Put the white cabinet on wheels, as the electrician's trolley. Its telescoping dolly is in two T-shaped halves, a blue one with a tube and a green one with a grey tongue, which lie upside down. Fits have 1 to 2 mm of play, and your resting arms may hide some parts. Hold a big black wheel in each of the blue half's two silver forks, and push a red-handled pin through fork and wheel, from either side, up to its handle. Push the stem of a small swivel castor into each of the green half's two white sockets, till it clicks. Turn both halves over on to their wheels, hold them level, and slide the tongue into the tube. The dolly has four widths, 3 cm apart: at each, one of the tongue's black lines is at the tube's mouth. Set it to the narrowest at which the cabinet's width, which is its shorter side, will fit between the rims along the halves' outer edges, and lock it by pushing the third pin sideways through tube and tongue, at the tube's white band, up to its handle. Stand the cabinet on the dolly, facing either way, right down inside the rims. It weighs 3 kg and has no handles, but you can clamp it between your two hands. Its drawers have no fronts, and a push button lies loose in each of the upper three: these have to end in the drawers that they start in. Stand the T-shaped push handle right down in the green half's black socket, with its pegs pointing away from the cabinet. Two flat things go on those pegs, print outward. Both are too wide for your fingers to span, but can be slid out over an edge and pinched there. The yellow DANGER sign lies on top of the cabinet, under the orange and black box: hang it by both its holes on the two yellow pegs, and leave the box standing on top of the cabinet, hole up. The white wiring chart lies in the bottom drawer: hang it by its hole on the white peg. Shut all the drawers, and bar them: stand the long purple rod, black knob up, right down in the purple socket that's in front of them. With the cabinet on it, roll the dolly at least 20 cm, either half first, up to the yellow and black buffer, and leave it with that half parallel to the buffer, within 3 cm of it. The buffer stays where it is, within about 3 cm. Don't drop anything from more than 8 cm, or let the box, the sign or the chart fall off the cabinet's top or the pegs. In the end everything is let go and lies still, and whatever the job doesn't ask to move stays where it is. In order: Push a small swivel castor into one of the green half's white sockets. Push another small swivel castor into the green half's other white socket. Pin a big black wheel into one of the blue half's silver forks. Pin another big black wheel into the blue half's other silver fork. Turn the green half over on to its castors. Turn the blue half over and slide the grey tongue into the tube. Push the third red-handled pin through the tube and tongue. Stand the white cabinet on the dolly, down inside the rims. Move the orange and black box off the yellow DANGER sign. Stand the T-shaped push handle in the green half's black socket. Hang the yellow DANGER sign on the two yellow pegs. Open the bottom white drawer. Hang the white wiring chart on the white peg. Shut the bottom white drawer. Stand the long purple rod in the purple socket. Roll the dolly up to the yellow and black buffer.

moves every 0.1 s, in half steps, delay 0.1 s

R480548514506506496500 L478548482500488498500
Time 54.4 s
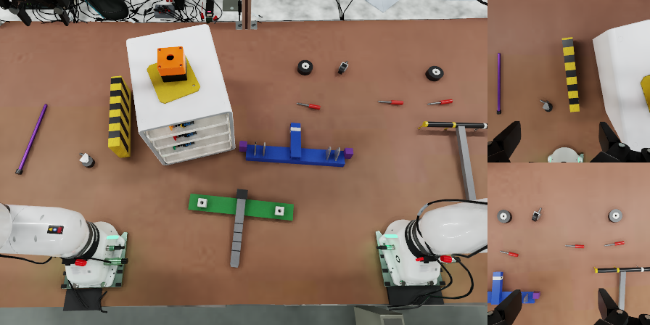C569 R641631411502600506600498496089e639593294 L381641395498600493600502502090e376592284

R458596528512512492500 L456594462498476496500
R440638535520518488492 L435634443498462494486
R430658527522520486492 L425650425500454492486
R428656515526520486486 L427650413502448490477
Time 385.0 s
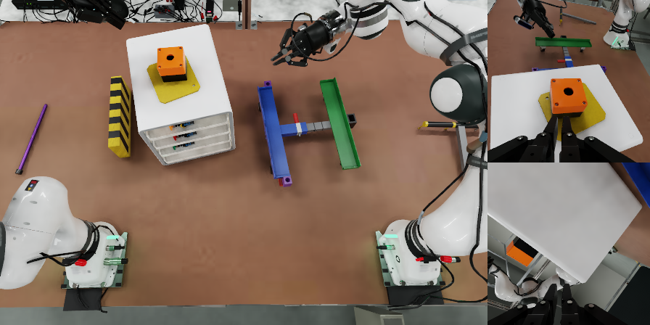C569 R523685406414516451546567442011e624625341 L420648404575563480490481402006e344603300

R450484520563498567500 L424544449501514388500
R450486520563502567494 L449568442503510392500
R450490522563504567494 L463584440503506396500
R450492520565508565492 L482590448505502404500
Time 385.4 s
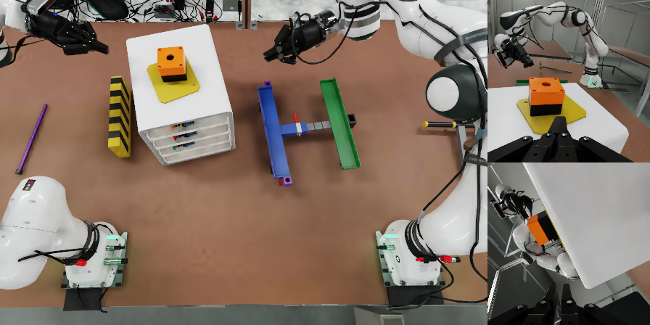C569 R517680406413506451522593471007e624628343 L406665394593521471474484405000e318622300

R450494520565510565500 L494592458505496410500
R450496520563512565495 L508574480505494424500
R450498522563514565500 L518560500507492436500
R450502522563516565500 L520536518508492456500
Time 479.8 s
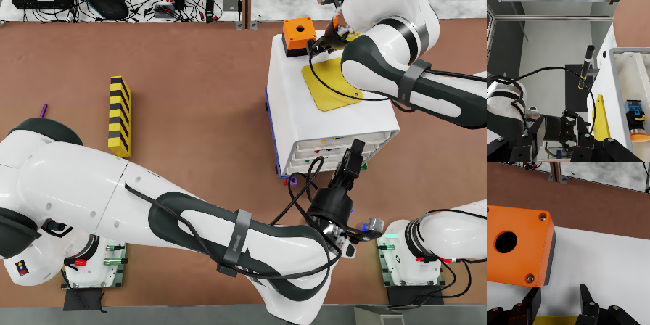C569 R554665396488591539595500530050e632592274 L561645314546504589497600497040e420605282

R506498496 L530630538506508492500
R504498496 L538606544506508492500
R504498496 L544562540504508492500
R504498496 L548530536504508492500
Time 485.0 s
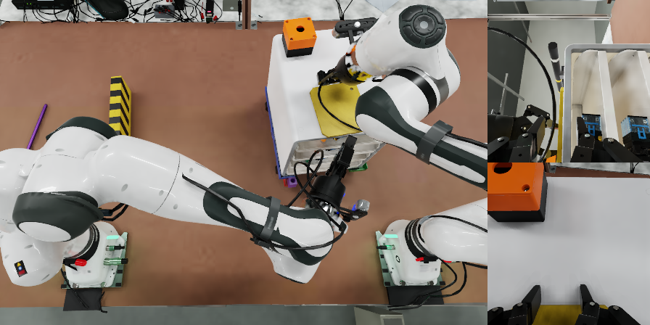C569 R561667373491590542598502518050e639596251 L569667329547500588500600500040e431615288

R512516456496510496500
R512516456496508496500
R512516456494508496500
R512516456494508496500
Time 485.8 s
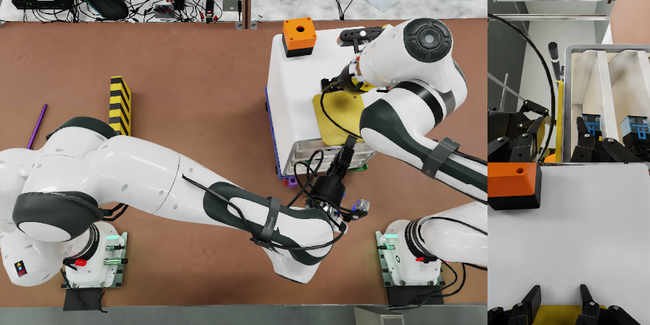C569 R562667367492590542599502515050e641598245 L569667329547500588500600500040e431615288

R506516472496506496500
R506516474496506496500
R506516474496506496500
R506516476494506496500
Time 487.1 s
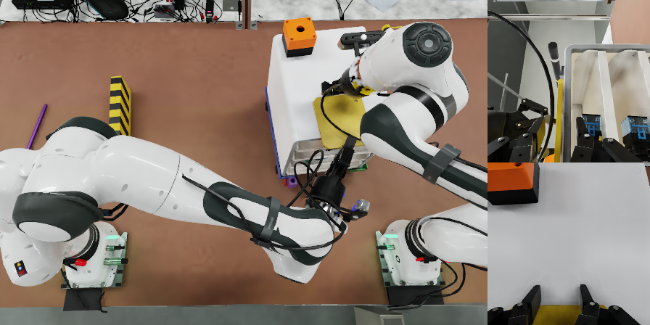C569 R563667365493591542599501513050e641599244 L569667329547500588500600500032e431615288

R504516486496502496500 L500500502500500500477
R504516486496502496500 L500502502500500500492
R504516486496502496500 L500502502500500500493
R504514488 L500502502500500500493
R504514488
R504514488
R504514488
R504514488
R504514488
R504514488
R504514488
R504514488
R504514488
R504514488
R504514488
R504514488
R504514488
R504486482
R506456474
R494406494492500512500 L502490478
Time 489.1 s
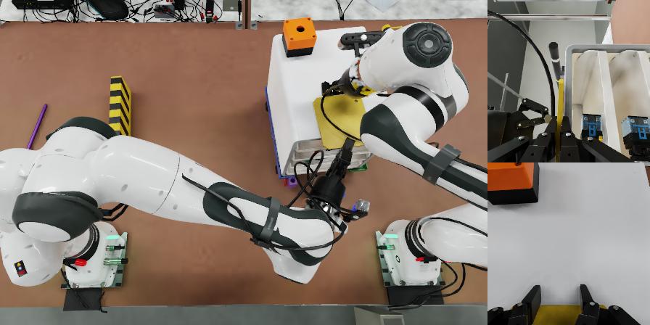C569 R563667365494591542599501513050e641599244 L569667328547500588500600500007e431615288

R482358514488498526500 L506478456
R467330560486492542500 L508446446504502480493
R461322600484488552500 L511412438510502458493
R467328624477486560500 L510382472515506436493
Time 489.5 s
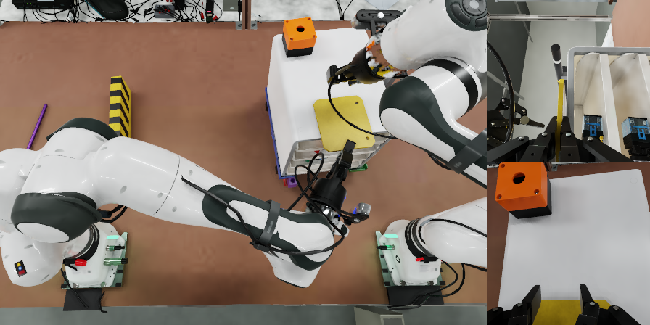C569 R561649364481591537598515512050e644598245 L569665326547499588503600500007e431615288

R471338640471486564500 L514364508519512424493
R503348616467484568505 L514364544521516424493
R535354590465482570505 L509364564521518426493
R576376533469484562505 L510380554517518442493
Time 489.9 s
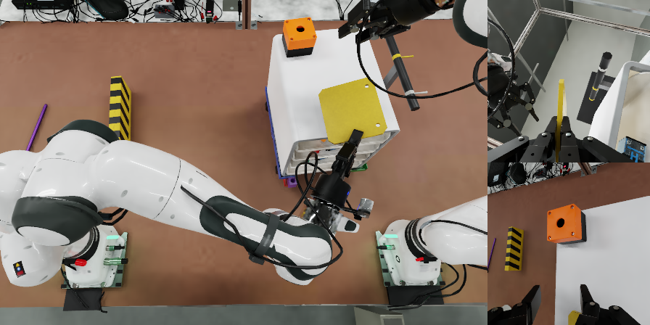C569 R560625375447582521585552513052e647595255 L569650329545476586537593507007e432615287

R608394487476486552500 L510394536512516456493
R623422443484490538500 L510412512510514470493
R629442413490494530500 L510422496510512478493
R623468393496498518500 L510430488508510484493
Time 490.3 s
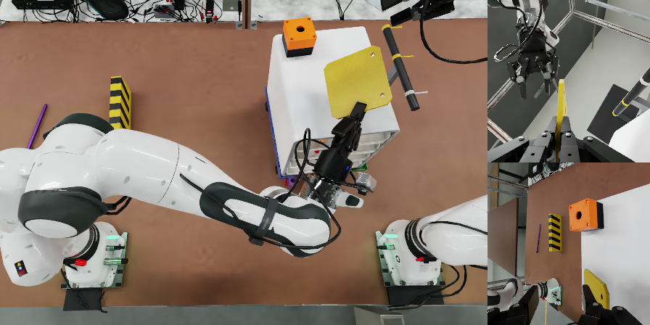C569 R575610371425566504566575508055e652595256 L569640339543463583555583508007e431615290

R619492383502500510500 L510436486508510486493
R587518401504502504500 L510446484508508488493
R559538423506504498500 L512454482508508492493
R524550460506506494500 L512460480506508492493
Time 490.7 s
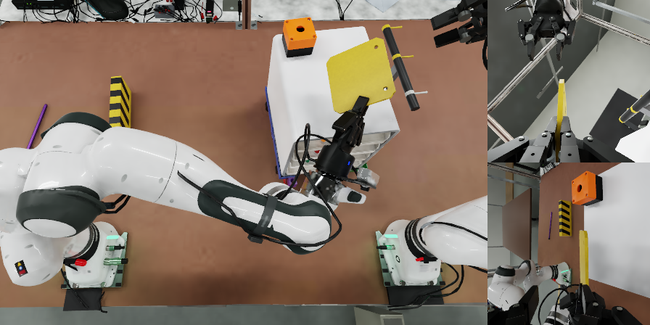C569 R590606353420559500559580508055e659602243 L568637340542461582558581508007e431615290

R504556492506506492500 L512462480506508494493
R494548516506508492500 L512462480506508494493
R494540532506508492500 L512462480506508494493
R490534536506508492500 L508468482504506494493
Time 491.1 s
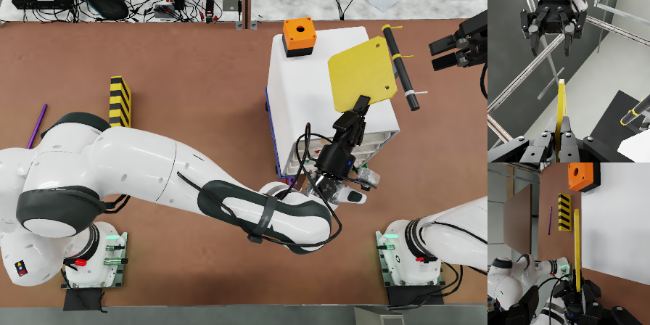C569 R589612345419559498559580508055e661606235 L569635339542460581560580509007e431615290

R486532536508508494500 L506478486504504496493
R474538536508508494500 L506490490
R460544534508508496500 L504498494
R460542532506508498500 L504502500
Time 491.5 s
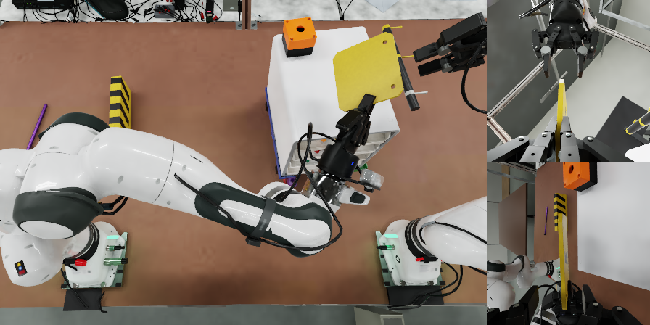C569 R584617346421561499561579508055e661606235 L570631337543457579562578509007e430614289

R464536532506508498500 L502504502
R482522530508508500500
R496508530508506500500
R506498530508506500500
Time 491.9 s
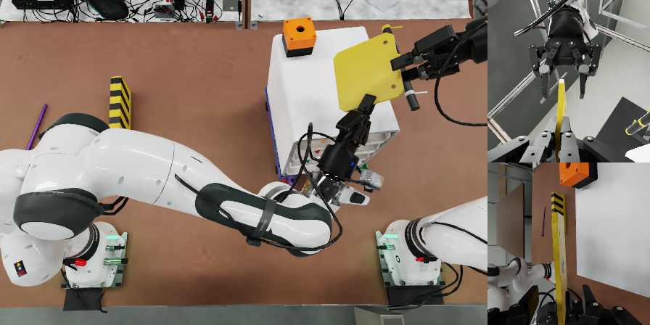C569 R578623346421562499561579507055e659606235 L570631337543457579561578509007e430614289

R510492528508506500500
R510492530508506500500
R510492530508506500500
R508494524506506500500
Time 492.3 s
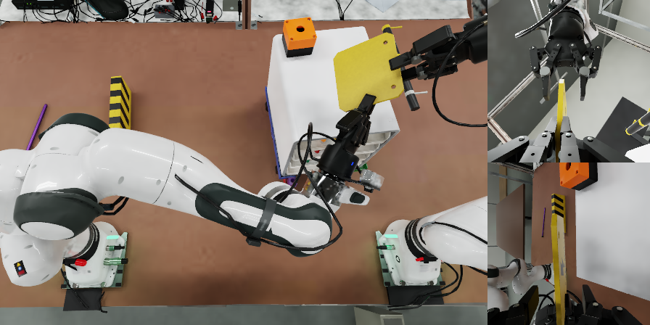C569 R578623347421561500561579508055e659606235 L570631337543457579561578509007e430614289

R508496516
R506498510
R504498506
R502498504
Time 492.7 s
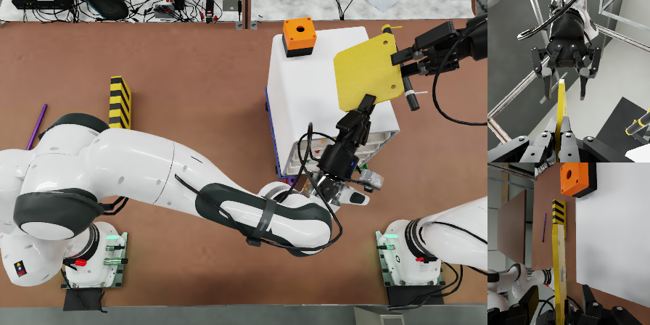C569 R579623350421561503561579508055e659606234 L570631337543457579561578509007e430614289

hold
hold
hold
hold
hold
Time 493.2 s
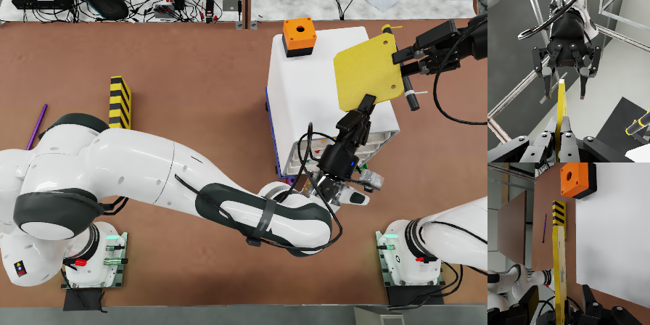C569 R579622350421561504561579509055e659606234 L570632337543457579561578509007e430614289

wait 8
R500502502498500498460
R500502502498500498460
R500502502498500498460
R500502502498500500464
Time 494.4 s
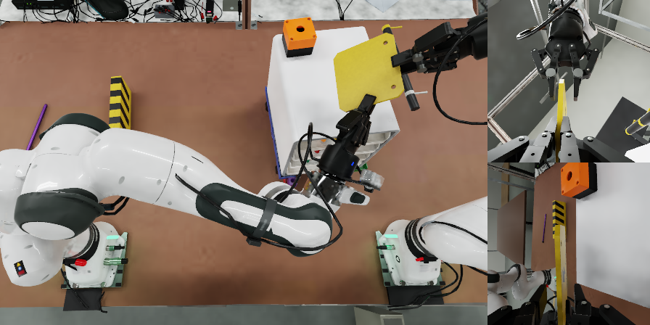C569 R579622350421561504561579509028e659606235 L570632337543457579561578509007e430614289

R500502500498500500480
R502500498500500500488
R502500498500500500493
R502500498500500500493
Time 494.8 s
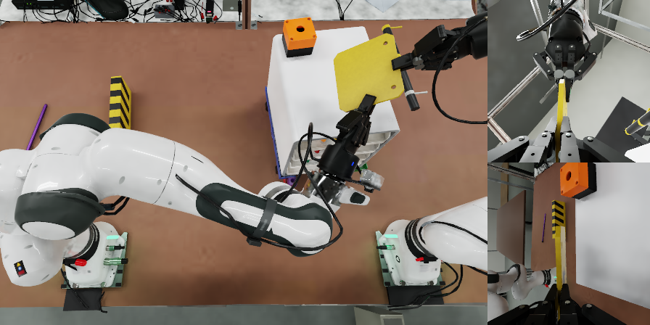C569 R579623350421561503561578508007e658606235 L570632337543457579561578509007e431614289

R500500498500500500493
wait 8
L498498500500500500528
L498498500500500500528
L498498500500500500528
L498502500498500502517
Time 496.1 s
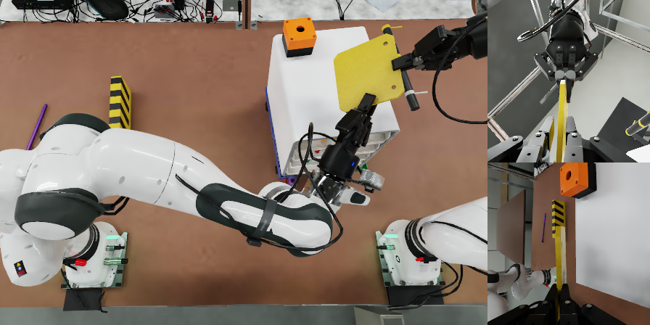C569 R579623350421561503561578508007e658606235 L570631337543457579562578509024e431614289

L498504502
L498504502
L498504502
L498504502
L498504502
L498504502
L498504502
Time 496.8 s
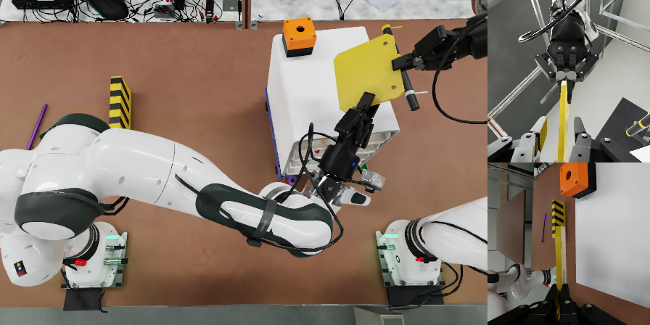C569 R579623350421561503561578508007e658606235 L570631337543457579562578509035e431614289

L498504502
L486516480
L472528458
L459544432494500498500
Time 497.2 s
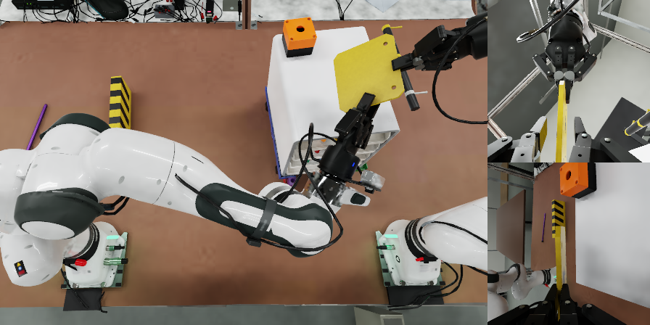C569 R579623350421561503561578508007e658606235 L570632336544458579561579508035e430614289

L443552413488498494500
L443582407470500484493
L449608410454500476493
R538488536500500484493 L465634428442498469487
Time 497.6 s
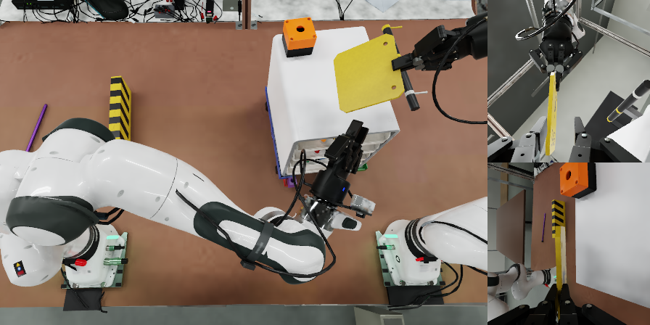C569 R579623350421561503561578508007e658605235 L565644324544466583562578500032e431614287

R573478571500500468493 L480652448436496465493
R599446599498498454493 L498670470434490463487
R609420617494496446493 L508682484432484461493
R611416633493496438493 L518688492430478461487
